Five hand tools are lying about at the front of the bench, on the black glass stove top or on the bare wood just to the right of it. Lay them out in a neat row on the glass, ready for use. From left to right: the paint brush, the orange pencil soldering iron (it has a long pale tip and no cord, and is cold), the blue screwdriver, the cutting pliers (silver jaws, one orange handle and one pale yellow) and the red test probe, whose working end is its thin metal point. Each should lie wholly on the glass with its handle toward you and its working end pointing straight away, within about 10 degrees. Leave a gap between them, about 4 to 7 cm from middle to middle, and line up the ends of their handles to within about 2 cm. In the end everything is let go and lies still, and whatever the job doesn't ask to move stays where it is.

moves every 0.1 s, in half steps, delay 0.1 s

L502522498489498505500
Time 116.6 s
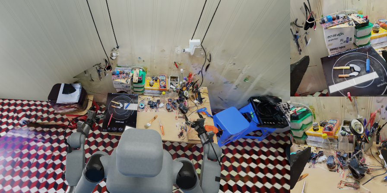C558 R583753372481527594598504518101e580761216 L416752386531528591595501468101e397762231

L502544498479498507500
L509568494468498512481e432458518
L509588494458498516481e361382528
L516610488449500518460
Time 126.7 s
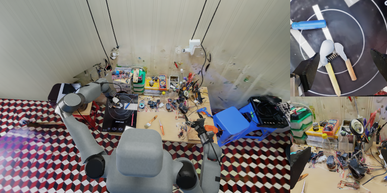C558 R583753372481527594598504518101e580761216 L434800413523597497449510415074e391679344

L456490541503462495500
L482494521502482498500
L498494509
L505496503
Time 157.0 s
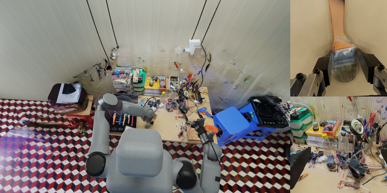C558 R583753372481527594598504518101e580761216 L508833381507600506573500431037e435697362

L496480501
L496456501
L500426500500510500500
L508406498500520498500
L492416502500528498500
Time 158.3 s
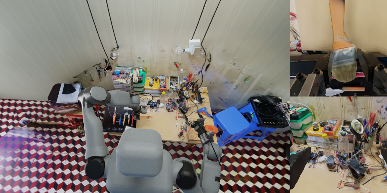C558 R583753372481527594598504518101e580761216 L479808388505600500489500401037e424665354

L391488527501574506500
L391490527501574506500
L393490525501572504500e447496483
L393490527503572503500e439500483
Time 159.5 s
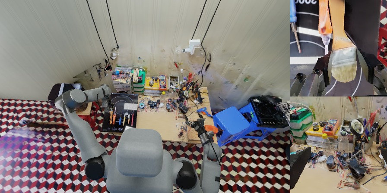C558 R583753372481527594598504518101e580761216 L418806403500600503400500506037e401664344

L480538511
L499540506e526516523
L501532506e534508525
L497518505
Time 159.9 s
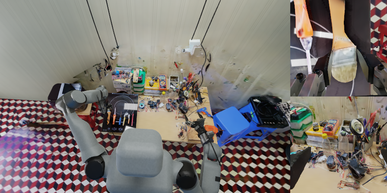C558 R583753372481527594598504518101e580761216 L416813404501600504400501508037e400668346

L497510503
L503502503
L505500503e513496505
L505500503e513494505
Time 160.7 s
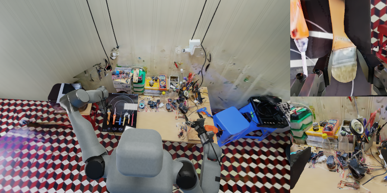C558 R583753372481527594598504518101e580761216 L415814404500600503400500507037e403668348

L502498500500500500511
L499478496500500500508
L497460495e521460491
L496424491500500500506e523434476
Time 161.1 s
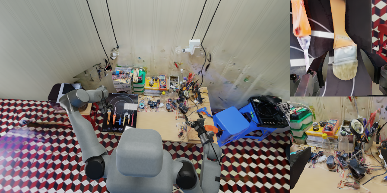C558 R583753372481527594598504518101e580761216 L416810404502600504400501507048e404664346

L489402488498500502506
L481392498500500502511
L477396507500500502508
L475422508500500500505e545446480
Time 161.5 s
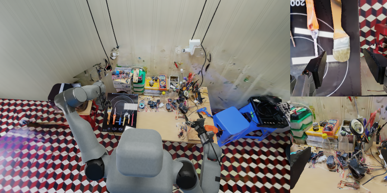C558 R583753372481527594598504518101e580761216 L414791404501600503400501507058e408652341

L478446509e569456496
L477472505
L482490502
L491498498
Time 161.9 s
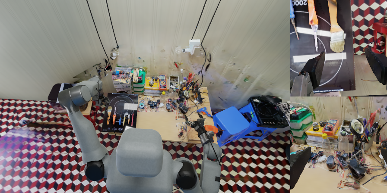C558 R583753372481527594598504518101e580761216 L412784405501600504400501507059e414646339

L496500499
L496500499
L496500499
hold
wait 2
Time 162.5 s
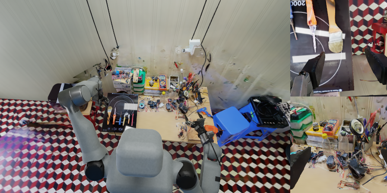C558 R583753372481527594598504518101e580761216 L411784405501600504400501507059e414646339

hold
hold
hold
hold
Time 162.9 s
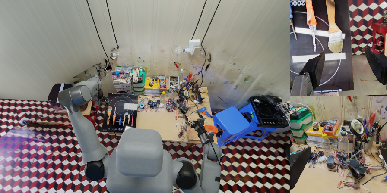C558 R583753372481527594598504518101e580761216 L411784405501600504400501507059e414646339

hold
hold
hold
hold
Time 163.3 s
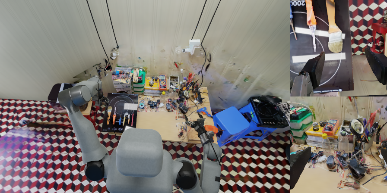C558 R583753372481527594598504518101e580761216 L411784405501600504400501507059e414646339

hold
hold
hold
hold
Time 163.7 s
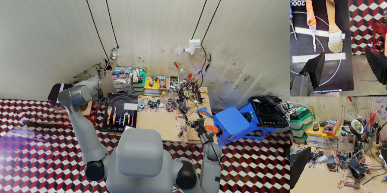C558 R583753372481527594598504518101e580761216 L411784405501600504400501507059e414646339

done
